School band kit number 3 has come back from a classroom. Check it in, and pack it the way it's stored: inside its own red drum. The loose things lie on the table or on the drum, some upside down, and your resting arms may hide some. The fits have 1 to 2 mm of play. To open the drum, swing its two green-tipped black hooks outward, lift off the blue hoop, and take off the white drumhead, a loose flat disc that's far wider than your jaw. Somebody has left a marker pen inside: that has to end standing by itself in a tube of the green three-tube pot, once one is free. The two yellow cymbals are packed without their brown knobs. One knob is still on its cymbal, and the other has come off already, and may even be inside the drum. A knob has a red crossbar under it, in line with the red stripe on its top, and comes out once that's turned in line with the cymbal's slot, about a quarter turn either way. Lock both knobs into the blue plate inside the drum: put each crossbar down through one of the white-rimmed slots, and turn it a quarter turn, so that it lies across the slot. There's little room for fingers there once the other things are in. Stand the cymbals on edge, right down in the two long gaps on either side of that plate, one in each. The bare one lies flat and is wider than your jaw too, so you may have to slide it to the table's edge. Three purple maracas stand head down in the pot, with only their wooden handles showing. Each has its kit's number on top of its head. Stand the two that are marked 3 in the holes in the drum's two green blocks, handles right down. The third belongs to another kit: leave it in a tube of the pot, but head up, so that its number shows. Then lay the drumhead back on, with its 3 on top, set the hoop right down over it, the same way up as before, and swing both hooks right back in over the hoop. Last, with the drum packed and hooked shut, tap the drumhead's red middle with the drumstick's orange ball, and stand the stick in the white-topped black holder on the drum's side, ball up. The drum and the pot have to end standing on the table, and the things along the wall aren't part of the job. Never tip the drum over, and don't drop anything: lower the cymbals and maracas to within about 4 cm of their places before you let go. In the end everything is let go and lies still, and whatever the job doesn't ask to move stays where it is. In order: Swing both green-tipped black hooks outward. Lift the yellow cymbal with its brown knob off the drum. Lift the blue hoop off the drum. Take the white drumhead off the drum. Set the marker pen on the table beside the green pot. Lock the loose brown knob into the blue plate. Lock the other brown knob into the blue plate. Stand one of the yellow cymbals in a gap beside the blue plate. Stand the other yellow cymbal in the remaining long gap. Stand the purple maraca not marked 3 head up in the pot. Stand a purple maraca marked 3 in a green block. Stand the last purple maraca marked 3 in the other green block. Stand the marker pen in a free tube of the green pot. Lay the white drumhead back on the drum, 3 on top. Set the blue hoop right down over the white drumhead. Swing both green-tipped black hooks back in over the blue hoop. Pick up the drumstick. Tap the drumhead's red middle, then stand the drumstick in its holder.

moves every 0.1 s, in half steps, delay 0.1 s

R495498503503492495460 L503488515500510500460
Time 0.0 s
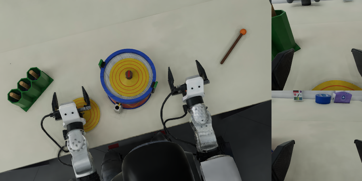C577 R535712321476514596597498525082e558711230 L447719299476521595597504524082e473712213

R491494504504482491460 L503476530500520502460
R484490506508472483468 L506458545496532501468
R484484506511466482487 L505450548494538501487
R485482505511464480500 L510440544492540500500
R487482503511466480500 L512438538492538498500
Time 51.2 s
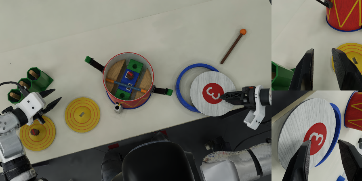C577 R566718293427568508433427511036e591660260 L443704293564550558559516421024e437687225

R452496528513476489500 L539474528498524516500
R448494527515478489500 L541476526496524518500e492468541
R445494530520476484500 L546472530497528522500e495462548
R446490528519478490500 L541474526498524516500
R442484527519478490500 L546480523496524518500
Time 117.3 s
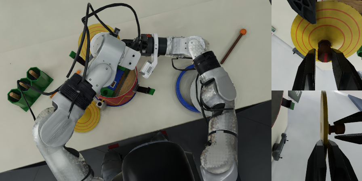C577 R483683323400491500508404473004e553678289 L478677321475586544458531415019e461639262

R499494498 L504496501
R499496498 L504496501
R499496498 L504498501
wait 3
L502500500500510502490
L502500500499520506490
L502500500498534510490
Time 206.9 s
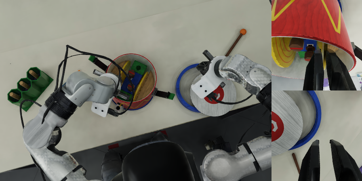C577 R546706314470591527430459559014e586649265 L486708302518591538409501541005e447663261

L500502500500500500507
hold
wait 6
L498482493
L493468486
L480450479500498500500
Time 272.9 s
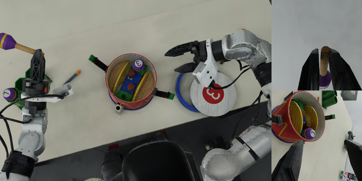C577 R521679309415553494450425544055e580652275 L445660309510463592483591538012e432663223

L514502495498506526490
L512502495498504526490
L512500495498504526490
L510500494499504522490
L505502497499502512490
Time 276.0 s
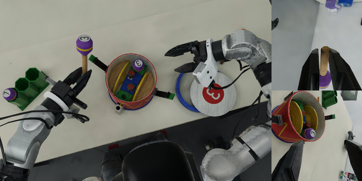C577 R521679309415553494450425544055e580652275 L471668299555525580416516552012e435653220

L538534495495510548490
L536538496495508548490
L536542496492506550490
L534544496492506550490
L533552498490506549490
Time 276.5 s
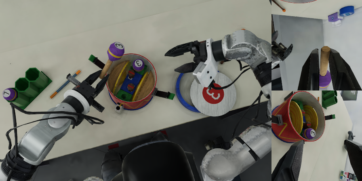C577 R521679309415553494450425544055e580652275 L481673298550543575421488560012e433657231

L531556499490504549490
L534556502490504549490
L535556500490504549490
L518544500492500533490
L512538501491500529490
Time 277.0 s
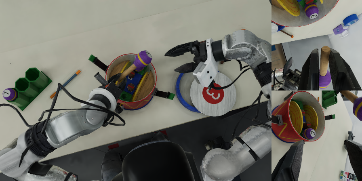C577 R521679309415553494450425544055e580652275 L491681299537561571433465565012e439656249

L511532505494500525490
L522530503494504525490
L512528503497500522490
L510522502496500518490
L508518502496500516490
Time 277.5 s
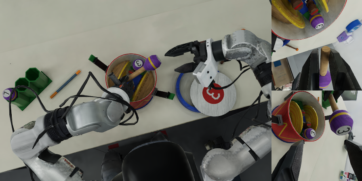C577 R521679309415553494450425544055e580652275 L494686299527568568441456567012e445655257

L509514504499500514490
L510514502499500514490
L510514502499502512490
L506510501498502510490
L501504502499500506490
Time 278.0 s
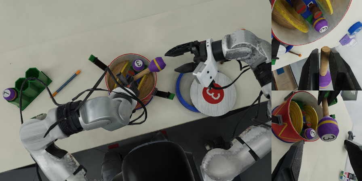C577 R521679309415553494450425544055e580652275 L497689300522571567446452569012e449653261

hold
hold
hold
hold
hold
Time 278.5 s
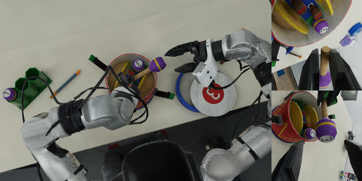C577 R521679309415553494450425544055e580652275 L497690300521572567446452569012e450653262

hold
hold
R490502500
R481504502498498501500
R473508500
R473510500
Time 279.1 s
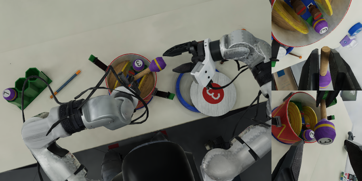C577 R519679309415552492451425545055e580652276 L497690300520572567446451569012e450653262

R483508502
R482508500
R484508500
R484510498
R488506499
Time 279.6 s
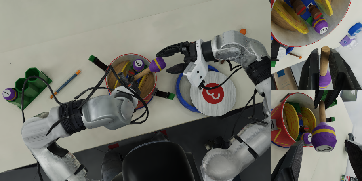C577 R515681309415552492451426545055e578653277 L497690300520572567446451569012e450653262

R488506499
R486508499
R486508497
R492504498
R496502499
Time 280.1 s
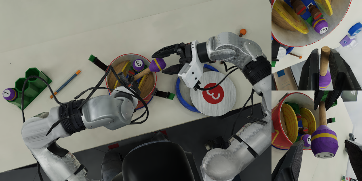C577 R513682309415552493451426545055e578653278 L497690300520572567446451569012e450653262

hold
hold
R498500500500498500460
R498500500500498500460
R500500500500500500460
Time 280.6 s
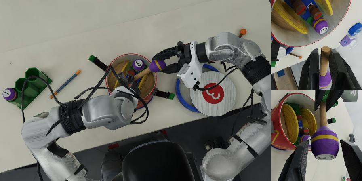C577 R512683309415552492450426545039e578653278 L497690300520572567446451569012e450653262

R502500500500500500465
R502500500500500500465
R502500500500500500465
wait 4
L500502500500500500517
L500502500500500500517
L500502500500500502513
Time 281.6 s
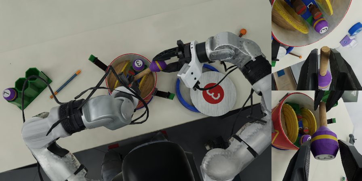C577 R513683309415552492450426544035e578653278 L497689300520572567446451569020e450653262

hold
hold
hold
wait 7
L495486486
L490472475500498498500
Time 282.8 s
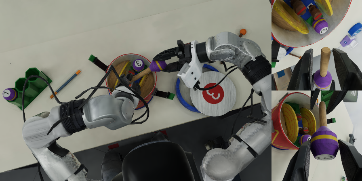C577 R513682309415552492450426544035e578653278 L497689300520572567447451569027e450652261

L484464465499492494500
L482464465497488489500
L480472473494478482500
L476480482493470478500
L474488490492464473500
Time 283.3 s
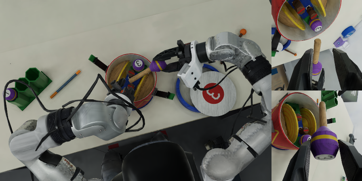C577 R513682309415552492450426545035e578653278 L492682294517571568437455563027e446647256

L471494493492462473500
L472496495492460473500
L472500497490460473500
R498500500 L470502497490460473500
L469502499490460473500
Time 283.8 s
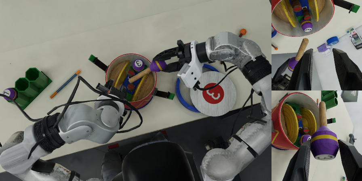C577 R513682309415552492450426545035e578653278 L487680294510571570414471542027e442647250

R490502498507496496490 L471504499490460473500
R484502496514494491490 L471506501490462473500
R477504494527490484490 L470508503490460473500
R469504493533488481490 L470508503490460473500
R467506492539486476490 L472508504488460472500
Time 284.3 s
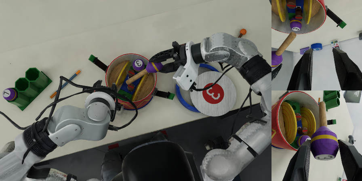C577 R510683308418557494445425536035e577652279 L481680294504574567402490517027e439648245

R468504494541488475490 L470510505488460472500
R482502500529492482490 L481508504492472482500
R485502503527494484490 L481508504494474484500
R487500503526496486490 L483508504494476484500
R485496503528496484490 L481512504492474482500
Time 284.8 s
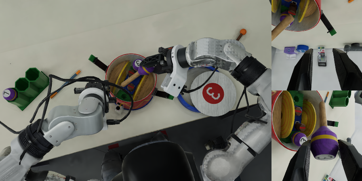C577 R504683307426568502433427515035e575649279 L476681295500577564400505494027e438650243

R489496503527496484490 L482510506494474484500
R490494506527498484490 L483510504494476484500
R490494506526498486490 L483510504494476484500
R492496506524498487490 L485510505493478486500
R494498507516500492490 L489508503496486491500
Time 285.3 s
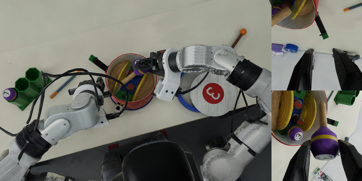C577 R502683307433574511426433501035e574646279 L473682296498580560404515476027e437651242

R499498506510500494490 L494506501497494495500
R501496506507500498490 L498504500
R501496504507500498490
R499496506
R499496506
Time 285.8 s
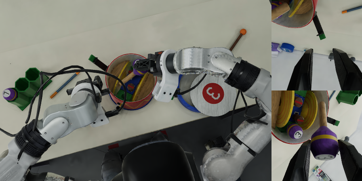C577 R501683307435575514424435498035e573646280 L472682297497580559406517472027e437651242

R501496504
R501498504
hold
hold
hold
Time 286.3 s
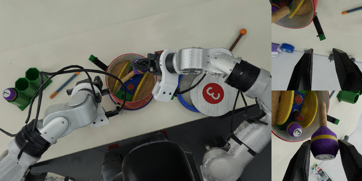C577 R501682307436575516424435497035e573645280 L472683296497581559406517472027e437651242

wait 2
R494496501513500491490 L489506502496486491500
R489490502525502481490 L480514506493472480500
R487488501533506475490 L473518510492462473500
R491490502535510473490 L472518512492458473500
R493494502531516473490 L474518512490458475500
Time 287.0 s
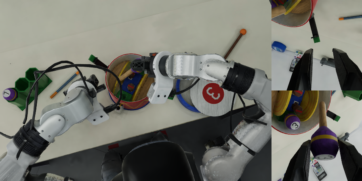C577 R499680308444578528418445489035e570642280 L469685298498584555413526457027e436653241

R494496501530520470490 L474520512490458475500
R493500496522526468490 L474524512487460476500
R493502494518532469490 L474524514489460477500
R494506490509538469490 L476524515489460477500
R493510486503540470490 L476524515489458477500
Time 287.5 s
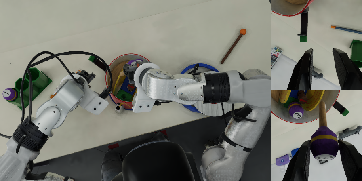C577 R496679306468580550406467492035e558636282 L464690301498589546436534431027e436655242

R493516480494542472490 L478524515489458477500
R491518477488544474490 L478526515489460477500
R488522474483542475490 L476528515489460477500
R486522474481542475490 L478528515489460477500
R487530476480536479490e426494474 L480528516489460477500
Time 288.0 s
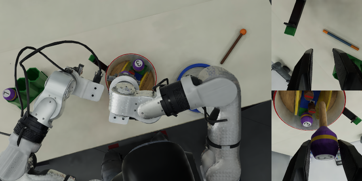C577 R492682299499586550402489517035e538633282 L459697304501593537466535413027e437658245

R490534481483532484490e436498474 L480528516489458479500
R498542491488524489490 L478528515489458479500
R502546499492516492490 L480528516489458479500
R507530506497510497490 L480530516489458479500
R508514508500506498490e494492490 L482528516488460481500
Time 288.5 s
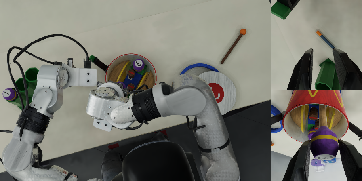C577 R489690294515590541405501532035e526634278 L455704308506596529500529404027e438662249

R506504508e497484487 L480528516490458481500
R509504506 L482528516490458481500
R509506506 L482528516490458481500
R508502508 L484526517490458481500
R504502507 L482528514490456483500
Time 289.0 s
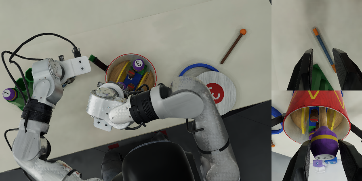C577 R489691295516590541406502533035e525632277 L451712311512597522534516407027e441667253

R503502505 L485526511491460486500
Re497488487 L490516508494472490500
Re497486487 L490510508496476493500
L494508507496478493500
L494510507496478493500
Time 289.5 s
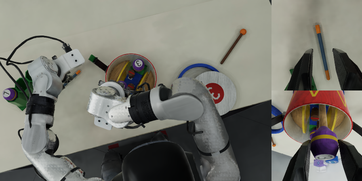C577 R490691295517590541406502534035e524631275 L448718312516597518557506418027e444670257

L495508505498480493500
L495508505497482495500
L495508505497480495500
L495508505497482495500
L497502503499490498500
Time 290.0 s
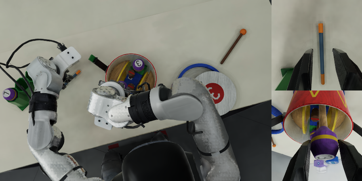C577 R490691295517590541406502534035e524631275 L446721313518597517569500428027e446672259

L498496501
L501494502
L501494502
L501494502
L501494502
L501494502
L501494504
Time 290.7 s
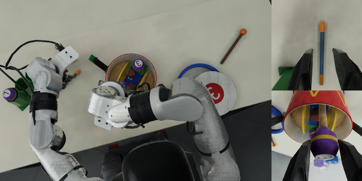C577 R490691296517590541406502534035e524631275 L446722313518597517572499430027e447672260

L500496502
hold
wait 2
R500502500
R502506499
R503508497
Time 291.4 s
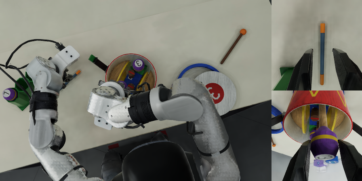C577 R490691296517590541406502534035e524631275 L446721313518597518571500430027e447672260

R505512495
R505514495
R505516495
R505516497
R504518499
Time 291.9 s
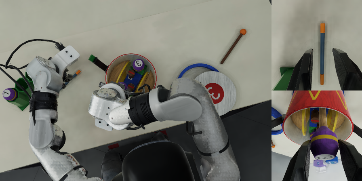C577 R490693295516589542406501534035e524631275 L446721313518597518571500430027e447672260

R504518499
R502516499
R502514499
R502512500
R502510500
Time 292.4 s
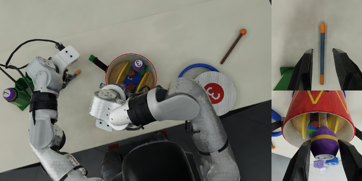C577 R490695295516590541406502534035e523632276 L446721313518597518571500430027e447672260

R502508500
R502506500
R502504500
hold
hold
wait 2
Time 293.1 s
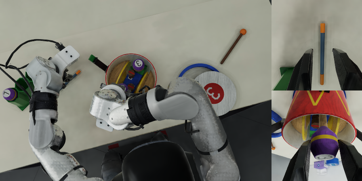C577 R490696295517590541406502534035e523633276 L446721313518597518571500430027e447672260

R500512498
R500522500
R500528500
R500528500
R500524500
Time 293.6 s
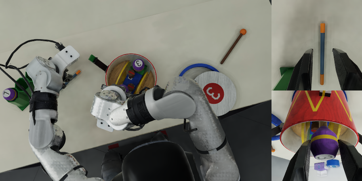C577 R490700295517590540406502535035e522635277 L446721313518597518571500430027e447672260

R498518500
R498516500
R498516500
R498518500
R498514500
